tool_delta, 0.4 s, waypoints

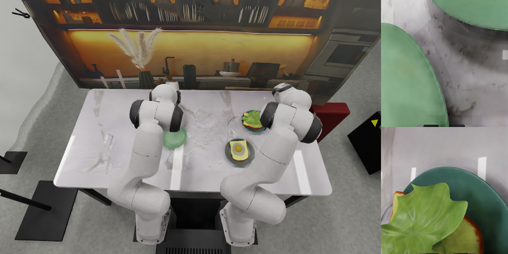R 454 1116 772, -59 80 12, 80 59 2, 8. L -139 1156 748, -2 85 -53, 2 53 85, 8. Camera 1183, -2 85 53, 100 2 0

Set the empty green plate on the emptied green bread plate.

R499501499501500500498 L499500500500500500492
